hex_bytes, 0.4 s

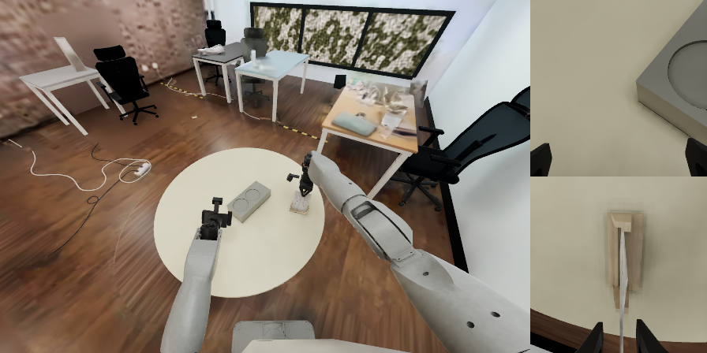R 217 754 546, -6 97 -23, 27 23 94, 22. L -225 760 427, -8 64 76, 99 14 -1, 89. Base. Camera 893, 1 75 66, 100 -1 0

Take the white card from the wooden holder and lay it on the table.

8038227F87FE802800FFF80080080080080080001B800800800
